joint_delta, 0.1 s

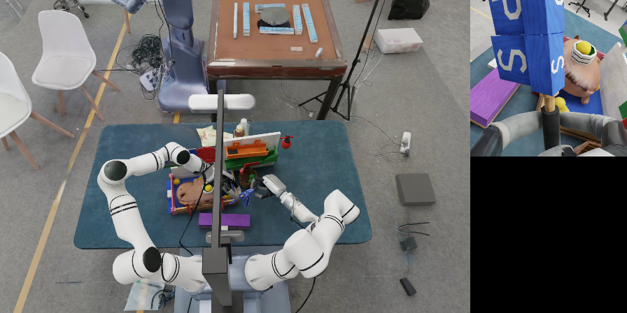R joints 40 -89 -11 -75 -86 80 29, 358 -120 156, -8 88 -48, 89 28 36, 15, tips 3 100 116, -12 115 149, -15 79 83, -30 81 74, -49 81 77. L joints -83 -62 -33 -85 42 -44 307, 274 -48 292, -65 -75 -9, 47 -30 -83, 43, tips 6 88 128, 26 126 147, 27 71 84, 38 80 72, 51 86 60. Camera -151 -24 1290, 52 -2 -85, -4 -100 0

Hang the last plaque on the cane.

R500500500500500500500485t500500500i500499500r500500500l500500500 L500500500500500500500515t501499502i500503500m500500500r500500500
